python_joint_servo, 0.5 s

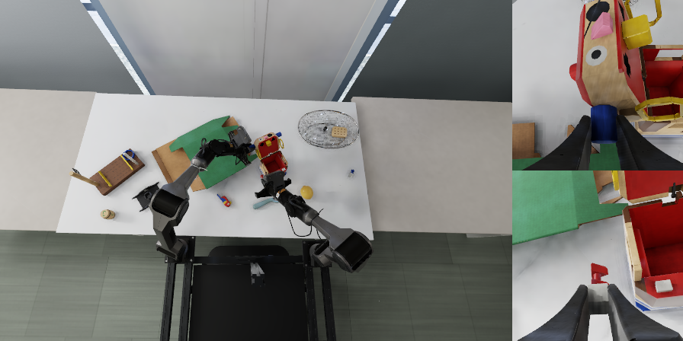R joints 43 85 -34 19 -5 -2, 289 -59 125, 60 46 -66, 46 -87 -19, 15. L joints -25 111 -81 -52 35 70, 427 12 162, 36 -63 -69, -87 -50 0, 20. Camera 0 0 1108, 32 -2 -95, 3 -100 3
right.servo_j([0.747, 1.483, -0.600, 0.335, -0.089, -0.030])
right.gripper.move(0.015)
left.servo_j([-0.438, 1.930, -1.408, -0.902, 0.613, 1.219])
left.gripper.move(0.020)

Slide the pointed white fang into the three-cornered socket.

right.servo_j([0.442, 1.543, -1.054, 0.439, 0.494, -0.129])
right.gripper.move(0.000)
left.servo_j([-0.439, 1.924, -1.399, -0.907, 0.596, 1.219])
left.gripper.move(0.000)
